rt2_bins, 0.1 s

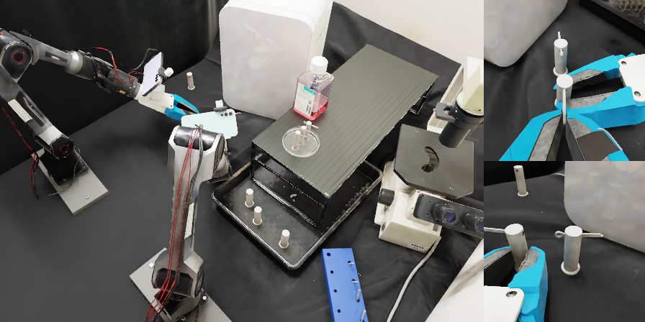R 419 105 18, 58 72 -38, 77 -63 -1, 18. L 383 134 65, 60 -52 -60, -64 -77 3, 2. Camera -108 -562 904, 44 44 -79, 71 -71 0

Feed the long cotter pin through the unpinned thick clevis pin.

0 128 128 128 128 128 128 255 131 125 128 128 128 128 255
